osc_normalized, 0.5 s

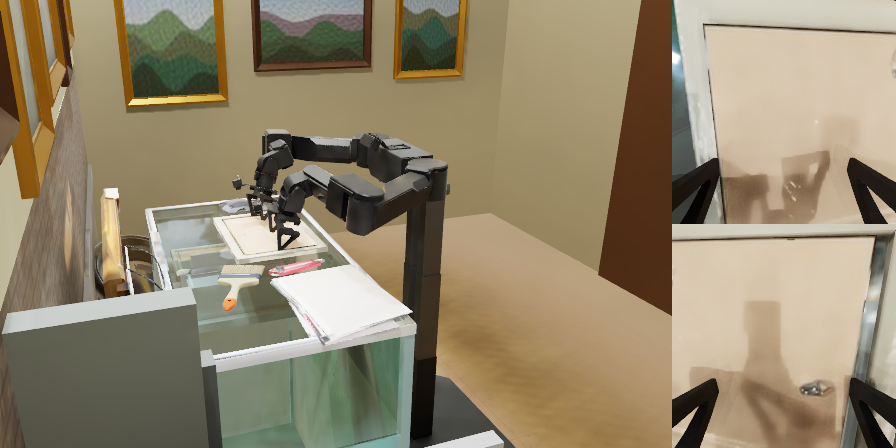R 562 -100 37, 28 21 -94, 8 -98 -19, 100. L 564 127 40, 30 -19 -93, -4 -98 19, 100. Base. Camera 1011 1805 714, -33 -88 -34, -94 35 0

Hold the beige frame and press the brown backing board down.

[-0.015, 0.054, 0.067, 0.017, 0.000, 0.045, -0.98, -0.024, -0.010, 0.033, -0.010, 0.020, -0.054, -0.98, 0.000, 0.000, 0.000]
